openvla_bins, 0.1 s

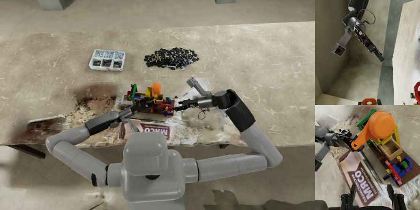R 116 4 1032, -75 13 65, 54 -45 71, 63. L -26 -27 1064, 89 -46 -3, 28 48 83, 30. Camera 1145, -1 -48 -88

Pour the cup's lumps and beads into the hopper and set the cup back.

128 128 128 128 128 128 230 128 128 128 128 128 128 0
